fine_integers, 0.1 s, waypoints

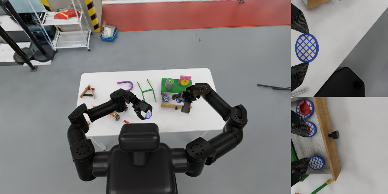R 506 -280 101, 29 25 -92, 20 93 31, 46. L 385 -54 93, -18 -47 -87, -73 65 -20, 62. Camera -96 -15 1280, 47 -2 -88, -3 -100 0
50633,-28010,10052,3491,28264,4162,4577,38502,-5433,9326,10490,-25266,5315,6184

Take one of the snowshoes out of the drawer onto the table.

52728,-29948,9236,3600,28565,1818,4602,38266,-5755,8246,9900,-26929,3790,2068
